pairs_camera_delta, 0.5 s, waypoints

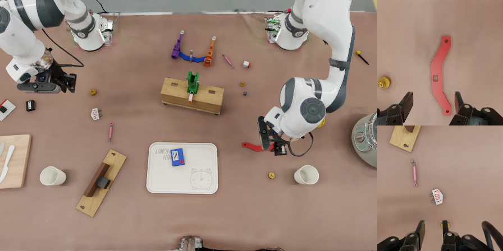R -457 -139 893, 2 33 94, -100 1 2, 26. L 344 70 973, 1 33 94, -9 -94 33, 60. Camera 1050, -2 -33 -94

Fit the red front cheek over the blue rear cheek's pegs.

R: position x=+0 y=+0 z=+0 rotation rx=-0.1 ry=+0.2 rz=+0.0 grip=+1 | L: position x=-22 y=+18 z=+46 rotation rx=-0.2 ry=+0.4 rz=-0.4 grip=-7
